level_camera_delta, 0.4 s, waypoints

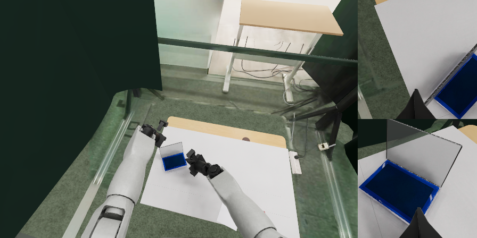R 32 947 376, -62 57 55, 66 0 75, 0. L -121 889 473, 20 93 31, 83 0 -55, 0. Base. Camera 1021, -1 82 57, 100 2 0

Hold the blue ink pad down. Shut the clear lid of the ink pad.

R496502502500500500500 L504501502500500500500 B500500500
